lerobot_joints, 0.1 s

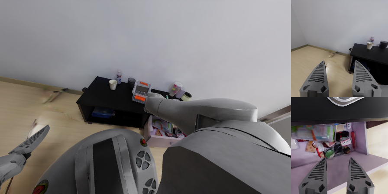R joints 4 7 105 -114 -139 -14 74, 88 -640 223, -15 -22 -96, -57 -78 26, 92. L joints 128 -3 -7 -163 -4 17 -5, 327 259 433, 92 1 -39, 1 -100 0, 119. Base. Head -31 47. Camera 45 -6 873, 56 -50 -66, -43 -86 28
{"right_j1.pos": 4.3, "right_j2.pos": 7.1, "right_j3.pos": 105.0, "right_j4.pos": -114.2, "right_j5.pos": -138.9, "right_j6.pos": -14.1, "right_j7.pos": 73.6, "right_grip.pos": 77, "left_j1.pos": 128.5, "left_j2.pos": -3.2, "left_j3.pos": -7.3, "left_j4.pos": -162.9, "left_j5.pos": -4.4, "left_j6.pos": 17.1, "left_j7.pos": -5.0, "left_grip.pos": 99, "forward.pos": 0.0, "left.pos": 0.0, "turn_left.pos": 0.0, "pan.pos": -31.4, "tilt.pos": 47.4}

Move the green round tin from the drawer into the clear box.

{"right_j1.pos": 5.3, "right_j2.pos": 4.3, "right_j3.pos": 107.9, "right_j4.pos": -110.9, "right_j5.pos": -140.8, "right_j6.pos": -12.6, "right_j7.pos": 74.1, "right_grip.pos": 78, "left_j1.pos": 128.5, "left_j2.pos": -3.2, "left_j3.pos": -7.3, "left_j4.pos": -162.9, "left_j5.pos": -4.4, "left_j6.pos": 17.1, "left_j7.pos": -5.0, "left_grip.pos": 99, "forward.pos": 0.0, "left.pos": 0.0, "turn_left.pos": 0.0, "pan.pos": -31.4, "tilt.pos": 47.4}
